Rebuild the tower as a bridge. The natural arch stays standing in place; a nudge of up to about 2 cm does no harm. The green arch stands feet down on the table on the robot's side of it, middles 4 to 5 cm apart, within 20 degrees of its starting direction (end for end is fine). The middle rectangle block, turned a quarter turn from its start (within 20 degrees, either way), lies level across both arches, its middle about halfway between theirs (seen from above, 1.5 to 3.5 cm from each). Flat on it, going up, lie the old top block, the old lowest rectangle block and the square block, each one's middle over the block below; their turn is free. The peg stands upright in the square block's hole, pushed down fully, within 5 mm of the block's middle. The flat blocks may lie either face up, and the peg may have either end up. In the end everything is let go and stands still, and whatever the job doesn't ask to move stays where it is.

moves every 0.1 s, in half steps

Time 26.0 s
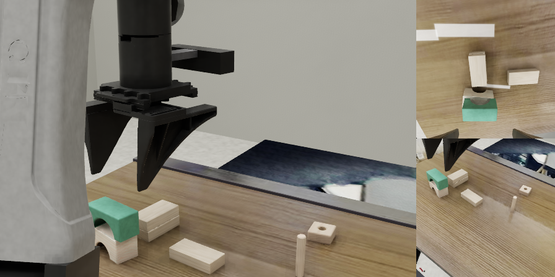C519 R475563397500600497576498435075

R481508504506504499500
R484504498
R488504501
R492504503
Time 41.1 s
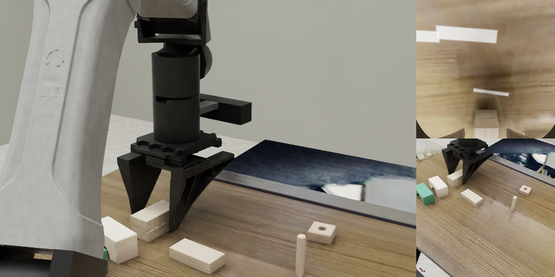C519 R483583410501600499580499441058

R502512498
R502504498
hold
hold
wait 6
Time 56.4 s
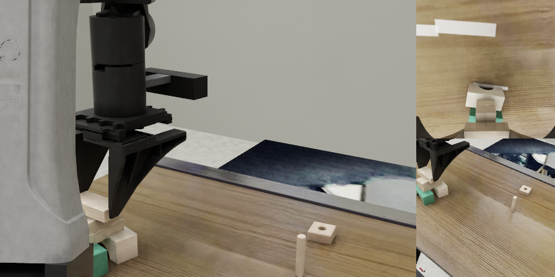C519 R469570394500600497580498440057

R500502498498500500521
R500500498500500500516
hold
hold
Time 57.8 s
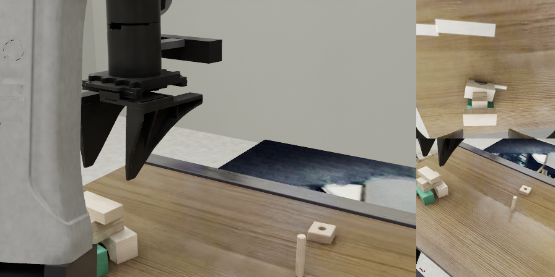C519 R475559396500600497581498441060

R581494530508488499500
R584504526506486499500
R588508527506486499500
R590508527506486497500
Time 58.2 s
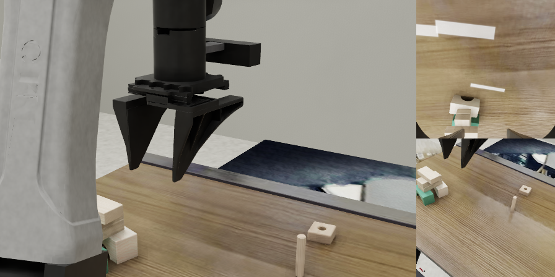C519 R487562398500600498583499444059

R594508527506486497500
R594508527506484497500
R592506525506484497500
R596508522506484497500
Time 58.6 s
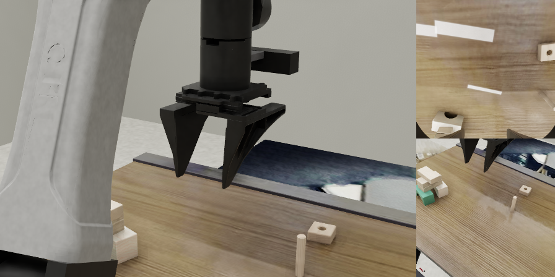C519 R499565401499600499585500447059

R599508520504484498500
R591506517502486498500
R591508515502486498500
R591508515502486498500
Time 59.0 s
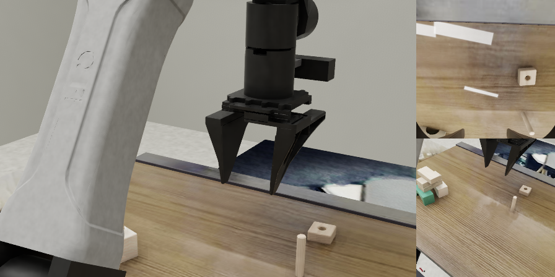C519 R513568404499600500587500451059

R589508515504486498500
R593512515504486498500
R589512513504486498500
R579512514504488498500
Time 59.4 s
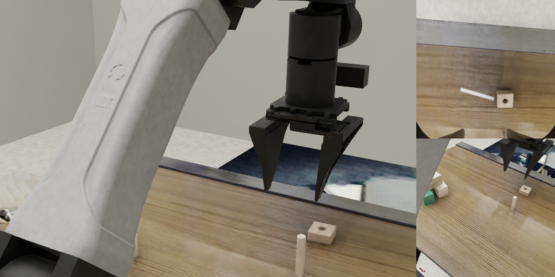C519 R525571407500600501590500455059

R565514511504488498500
R553516511504490496500
R543514510504492496500
R532514505502494498500
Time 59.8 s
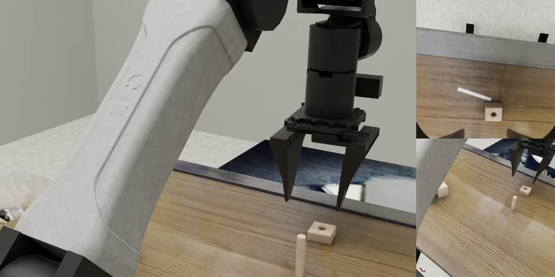C519 R531575408499600500591501459059

R524514502
R520512500
R515514493500500500500
R510516485
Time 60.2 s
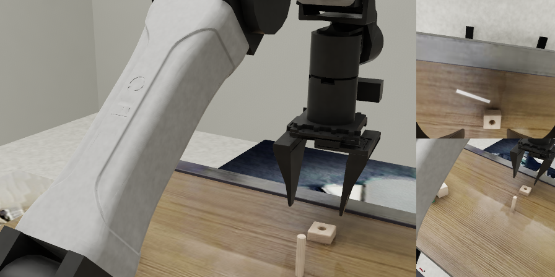C519 R532577409500600502592500460059

R510518485
R510520485496500504500
R509512487
R511508489
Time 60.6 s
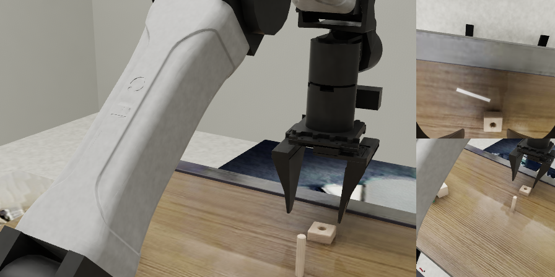C519 R531579408500600501592501460059

R513506489
R513504489
R513504489
R513504489
R511504493
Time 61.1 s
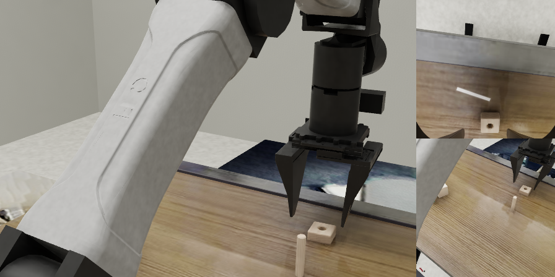C519 R532580407499600500591501460059

R508500497
R504498502
R502496504
R502496504
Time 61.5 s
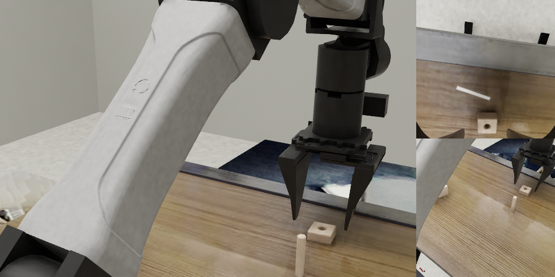C519 R533580406499600499592501460059

R502496504
R502496504
R502496504
hold
hold
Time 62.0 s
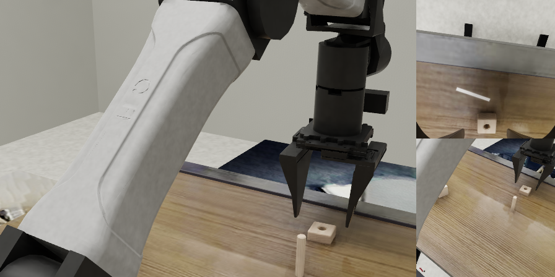C519 R533579407499600500592501460059

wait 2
R498514496
R499526492
R497530488
R494528483
R497518488
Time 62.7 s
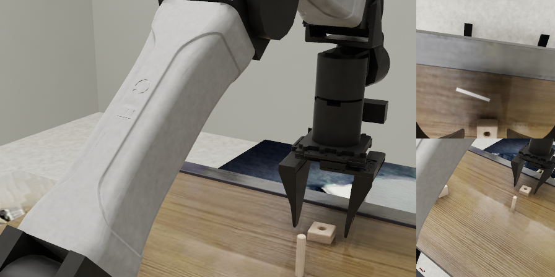C519 R533583407499600500592501460059

R497512490
R497508490
R497508490
R497508490
R497508490
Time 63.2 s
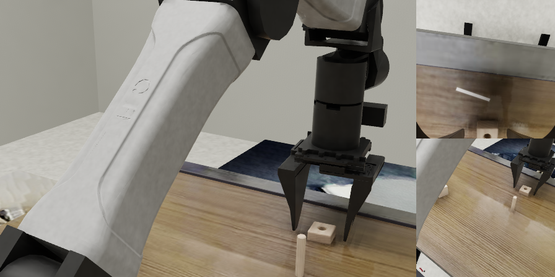C519 R533584406499600500592501460059

R499504492
hold
R502496500502502498460
R500496500502502498460
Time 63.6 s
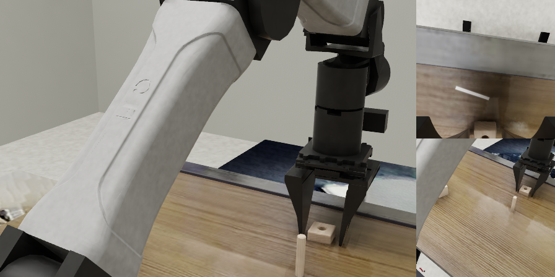C519 R533585405499600499592500460035

R498494502502502500471
R496494502502500500490
R498494502502500500491
R498494502502502500491
R498494502
R499464506504500498490
R503434512506500497490
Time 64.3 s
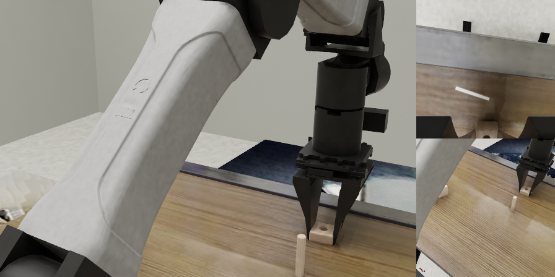C519 R533584404499600498592500460025

R485428505506502497490
R473428507509504495490
R447436503509508495490
R424450500506510497490
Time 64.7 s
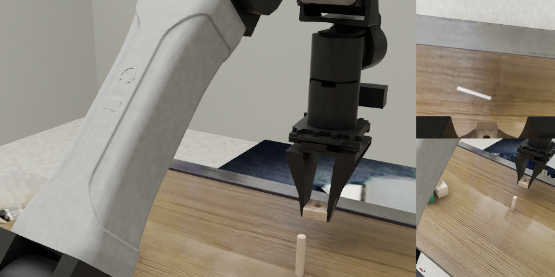C519 R529575402500600499590500457025

R425466505504508498490
R425470507504508498490
R423470502506510499490
R424468498504510498490
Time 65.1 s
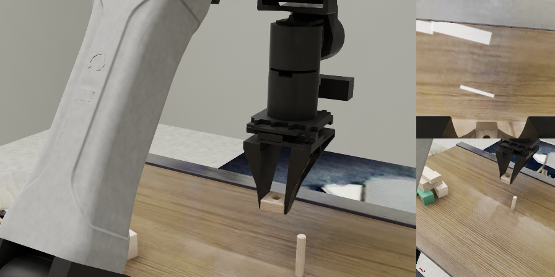C519 R516572400500600499589500454025

R417464502506510499490
R415466502506510499490
R420468500506510499490
R418470498504512500490
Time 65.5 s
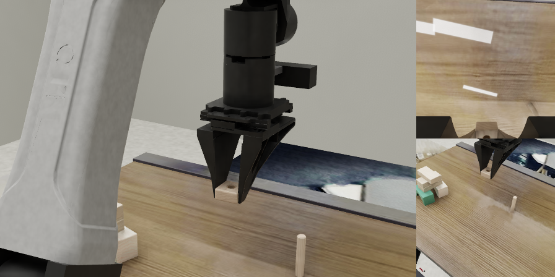C519 R504568399500600499588499452025

R416470494502512500490
R417470490502512500490
R413468489502512500490
R411468489502514500490
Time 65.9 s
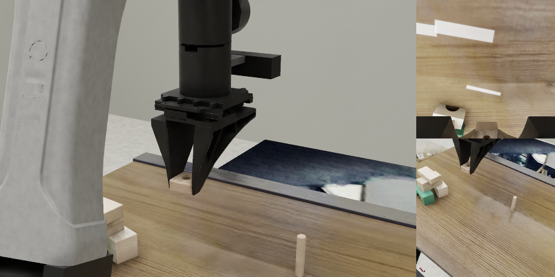C519 R491565397501600500585499448025

R416470492502512500490
R418474492502514500490
R422476492502512500490
R429478491500512500490
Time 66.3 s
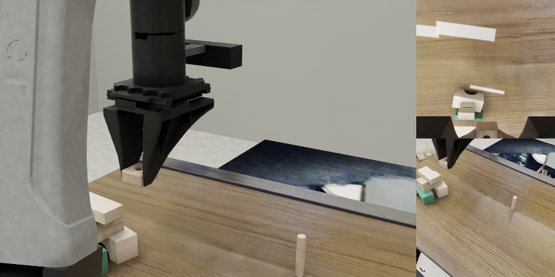C519 R479562395501600500583499445025

R448482495500510500490
R458490498502510500490
R462496500504508500490
R460498500504506500490
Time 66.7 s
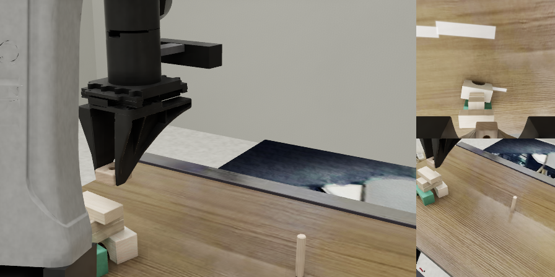C519 R473561393501600499581498441025

R467496505506504501490
R477500506
R485504505
R487508505502500500490
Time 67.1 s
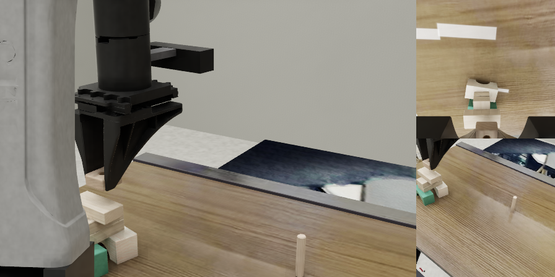C519 R471563394501600500580499440025

R486508503
R485510505500500500490
R486508503
R487504505
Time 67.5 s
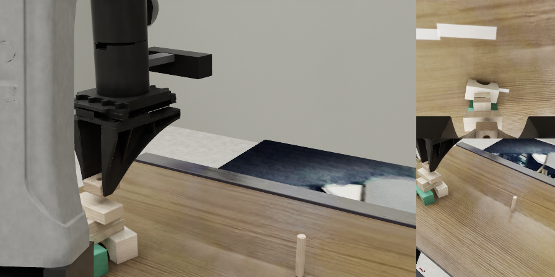C519 R470564393501600500579499439025

R489504505
R491502505
R492502503
R490502503
R492502503
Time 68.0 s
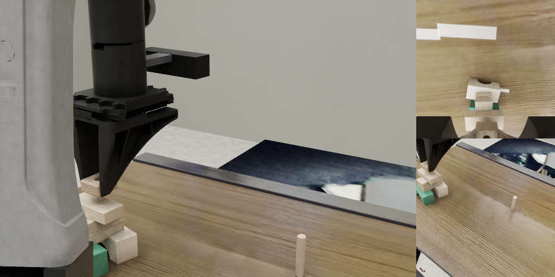C519 R469564393501600500580499440025

R496502504
R500502504
R500502504
R500502504
R500502504
R500502504
